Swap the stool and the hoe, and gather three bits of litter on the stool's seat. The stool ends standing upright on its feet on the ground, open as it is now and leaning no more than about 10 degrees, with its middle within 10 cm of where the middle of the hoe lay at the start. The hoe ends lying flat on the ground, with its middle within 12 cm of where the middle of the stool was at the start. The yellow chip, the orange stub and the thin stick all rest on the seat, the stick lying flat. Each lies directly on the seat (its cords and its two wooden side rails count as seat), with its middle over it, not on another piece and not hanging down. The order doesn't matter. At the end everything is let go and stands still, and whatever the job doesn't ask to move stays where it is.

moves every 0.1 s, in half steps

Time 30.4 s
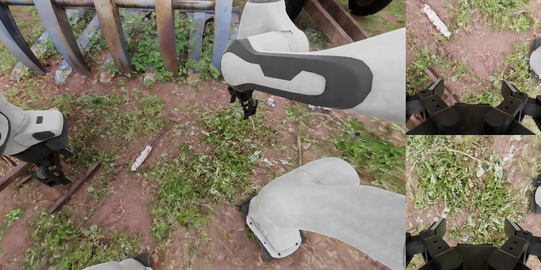C557 R533619354501600499538499408085e578533246 L401619297501600497541497409085e447533190

R491512511500484500500 L505508512499496502500
R482524520500468500500 L510516524499492502500
R475536529500454500500 L515524536498488503500
R469548535497448498500 L517534544496486503500
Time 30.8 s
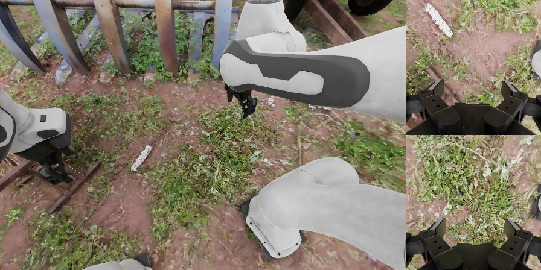C557 R531620356499600501551502414085e578532248 L402619299499600498543499410085e447532191

R470558538495444497494 L519540547495486502500
R471560541496442495494 L520542550496484500500
R471558544496442495492 L522540551496484500495
R472552546497442494500 L521536553496484500495
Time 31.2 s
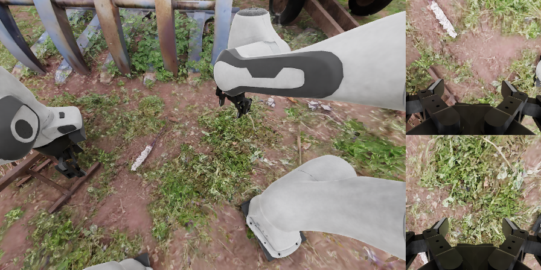C557 R526627361498600501572502431078e577529257 L404624304497600497548499412083e446530197

R471550548497442494500 L521534553496484500494
R470548550497442494500 L523534554496484500500
R468550549498442495500 L523536554497484498500
R470552550498442495500 L523536554497484498500
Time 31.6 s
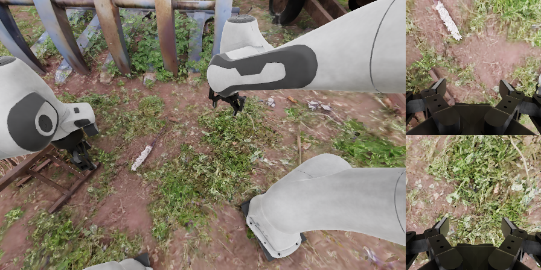C557 R522632366498600500589502454077e574526266 L406628310496600495554498416079e444527204

R471552548498442495494 L521536553497484498500
R471552548497442494494 L521536553496482500500
R471552548497442494493 L521536553496482500500
R471554548498442495500 L521538553496484500500
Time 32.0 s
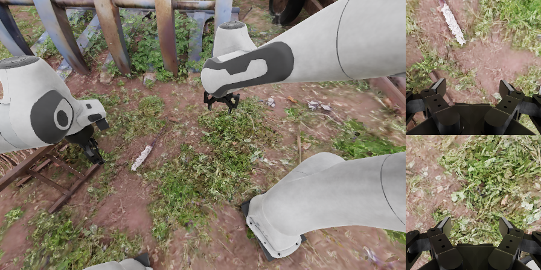C557 R517638371498600500598502480070e570525275 L409632316495600494559498420079e442526212

R468554549498444495500 L519538552496484500494
R469554547498444495500 L518538551495484502494
R468554546498444495500 L515538552495484502493
R467554548498442495500 L513538551495484502500
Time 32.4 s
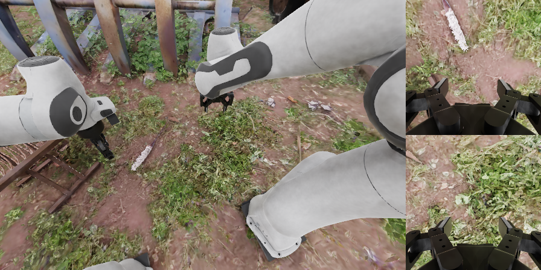C557 R513644377499600500600501508069e564525284 L413636322496600493565497424073e439525219

R467556548497442496494 L510538551495484504500
R465556547497444496494 L509538550495484504500
R465556547497444498492 L509538550494486506500
R461556545497444498500 L509538550495486504500
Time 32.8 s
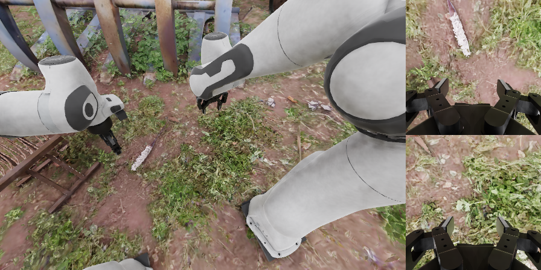C557 R509649382501600501593499536062e558526292 L415640328495599491570497428072e437525227

R461556545496444500495 L509540550495486504500
R460558544496446500500 L509540550495486504500
R460558544496446500500 L509540550494484506495
R460558544497446501500 L510540551494484506495
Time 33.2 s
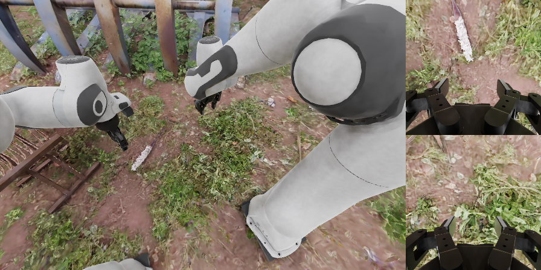C557 R505655388501600501580499560058e552529299 L417644333494599489574497433070e434526235

R458558543497444501500 L512540552497486505494
R457558540497444501500 L512540552497486505500
R455558539496444500494 L512540552497486505500
R457558540496446500494 L515540552495486504500
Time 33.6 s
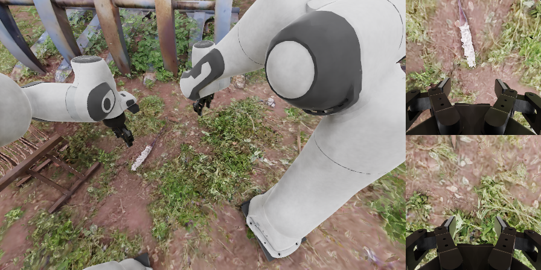C557 R501661393501600501559499580055e546532306 L419648339493599487579498438066e431528243

R458560543497446501493 L517540553495486504500
R460560544497446501500 L519540552495486504500
R460560544497446501500 L519540552495486504500
R460560544496446503500 L520540550495486504500
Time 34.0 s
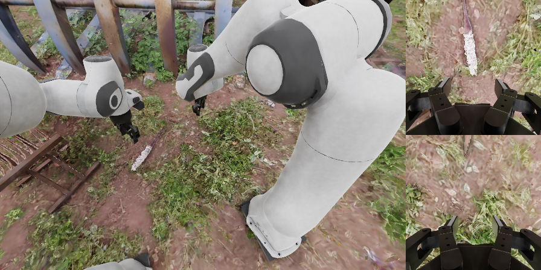C557 R496667398501600501535498594051e542536312 L421652346493599486583498444066e429530250

R460560544496446503500 L519540549494486506495
R461560545496446503500 L517540548494486506495
R470548534496462503500 L513532535494490506495
R472546530497464501493 L510528531494490503500
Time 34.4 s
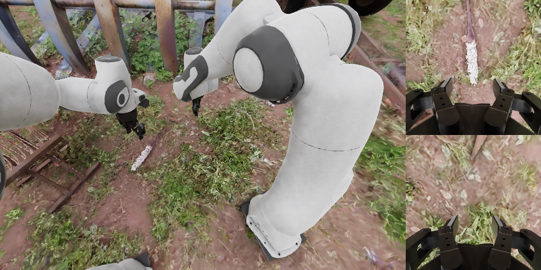C557 R492672403501600501512499599050e538541318 L424656352492599485585499448061e427533257

R474540527497468501493 L508524527493490505500
R474538527497468501494 L506522526494490506500
R478534522497474501500 L506520522494492506500
R485530519497482501500 L505520519495494504500
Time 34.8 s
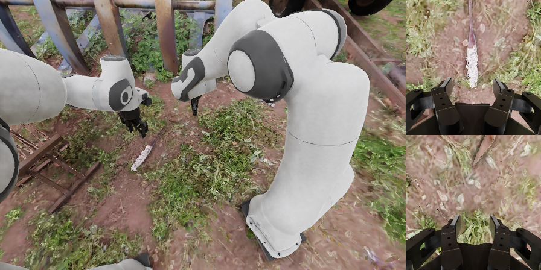C557 R489675405500600501499499600044e537543322 L425658355493598484587499451061e426535261

R490524513498488499500 L504520518495494504500
R495520509498492499500 L504520518494494506500
R496518507498494499500 L503522520494492506500
R497516505 L504522521494492506500
